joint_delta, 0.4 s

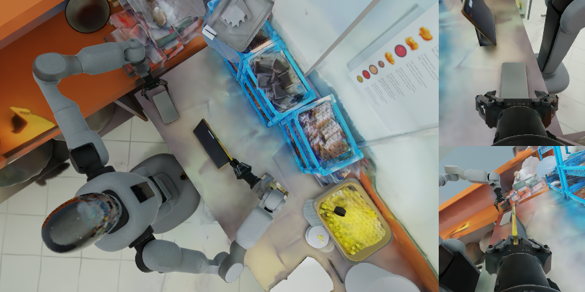R joints -26 48 -16 74 39 -28 -82, 451 -79 138, -18 92 -34, 89 0 -46, 11. L joints 103 10 -32 -88 -38 -23 66, 329 396 60, -8 -56 -82, -99 14 0, 102. Camera 386 -86 1460, 4 7 -100, 83 -56 0

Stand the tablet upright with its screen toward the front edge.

R500498499498505498500489
